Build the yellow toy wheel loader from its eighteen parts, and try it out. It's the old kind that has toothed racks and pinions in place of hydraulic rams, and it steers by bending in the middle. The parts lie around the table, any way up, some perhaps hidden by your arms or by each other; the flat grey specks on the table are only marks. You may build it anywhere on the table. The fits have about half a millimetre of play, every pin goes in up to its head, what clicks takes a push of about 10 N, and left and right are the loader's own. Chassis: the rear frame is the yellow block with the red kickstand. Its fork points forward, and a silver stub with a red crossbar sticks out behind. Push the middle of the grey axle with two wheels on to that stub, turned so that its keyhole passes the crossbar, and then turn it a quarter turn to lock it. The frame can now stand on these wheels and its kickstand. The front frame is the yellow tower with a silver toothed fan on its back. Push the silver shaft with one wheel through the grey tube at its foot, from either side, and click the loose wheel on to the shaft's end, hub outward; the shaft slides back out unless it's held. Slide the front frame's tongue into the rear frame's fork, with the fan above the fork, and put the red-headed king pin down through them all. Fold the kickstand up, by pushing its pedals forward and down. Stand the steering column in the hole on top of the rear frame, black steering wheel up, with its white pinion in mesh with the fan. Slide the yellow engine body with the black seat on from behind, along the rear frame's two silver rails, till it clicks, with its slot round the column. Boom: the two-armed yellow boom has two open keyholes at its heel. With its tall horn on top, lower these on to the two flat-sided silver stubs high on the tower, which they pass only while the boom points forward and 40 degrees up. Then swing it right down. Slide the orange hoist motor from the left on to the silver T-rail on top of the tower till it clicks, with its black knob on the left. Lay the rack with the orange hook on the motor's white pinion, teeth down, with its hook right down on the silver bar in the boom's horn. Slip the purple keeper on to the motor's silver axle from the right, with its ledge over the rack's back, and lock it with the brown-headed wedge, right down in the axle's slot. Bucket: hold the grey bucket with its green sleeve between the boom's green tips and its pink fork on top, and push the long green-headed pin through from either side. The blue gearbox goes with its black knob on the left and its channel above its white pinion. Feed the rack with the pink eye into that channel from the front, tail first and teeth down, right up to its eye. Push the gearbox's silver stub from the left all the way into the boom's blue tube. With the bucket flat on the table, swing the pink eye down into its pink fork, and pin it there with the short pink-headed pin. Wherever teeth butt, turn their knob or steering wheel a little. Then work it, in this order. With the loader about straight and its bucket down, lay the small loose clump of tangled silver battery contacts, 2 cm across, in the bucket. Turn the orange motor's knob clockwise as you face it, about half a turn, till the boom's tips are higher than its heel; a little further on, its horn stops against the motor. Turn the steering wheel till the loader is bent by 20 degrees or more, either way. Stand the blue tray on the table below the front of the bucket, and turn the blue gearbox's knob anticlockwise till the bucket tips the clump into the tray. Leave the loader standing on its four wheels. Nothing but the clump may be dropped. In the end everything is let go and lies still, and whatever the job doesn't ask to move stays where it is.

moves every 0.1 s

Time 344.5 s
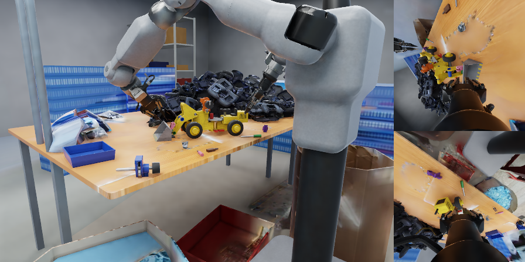C514 R555551534449585511486504401018e673473564 L464554529541567563425564480020e489448439

R520525490497493496500
R515522492498493496500e510501495
R512521493498492497500e508500496
R511519496498493498500
R509516497498495498500
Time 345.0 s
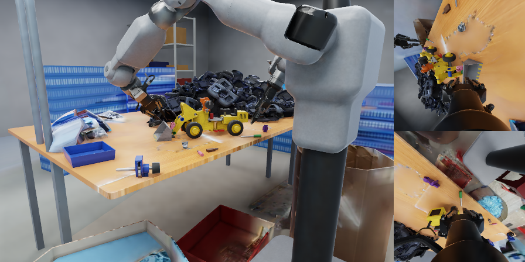C514 R562561531452588502499502400018e679475561 L464554529541567563425564481020e489448439

R507512497498497498500
R503510499499498498500
R500510499
R499509498499498499500e491491504
R499508498e492489504
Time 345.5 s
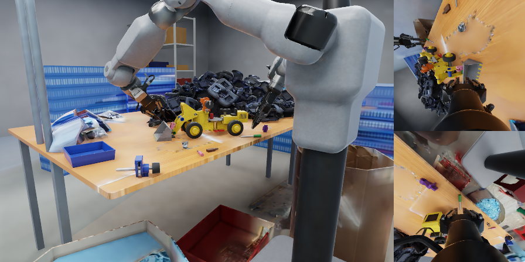C514 R562566530454589498503500400018e678474561 L464554529541567563425564481020e489448439

R498507500500498499500
R498507499
R499506499500498500500
R501504498
R501502498e497494501
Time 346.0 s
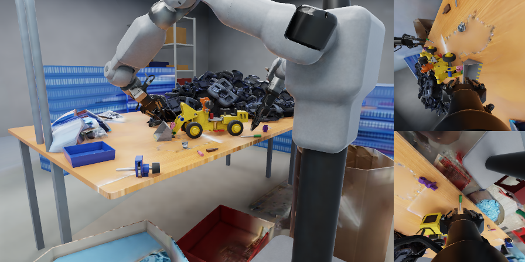C514 R561568530454589498505500400018e675472563 L464554529541567563425564481020e489448439

Re497494501
hold
hold
hold
R498505498499500499500
R495510498499501498500
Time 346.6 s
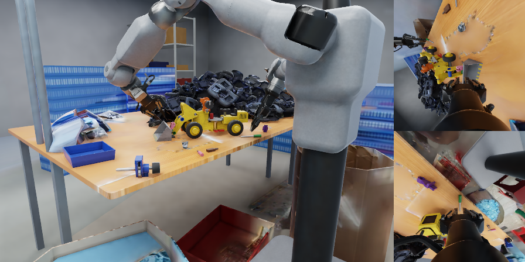C514 R561569530454589497505499400018e673471564 L464554529541567563425564481021e489448439

R497509499
R497508499
R497508500e485488504
R498509500e484486504
R499504501
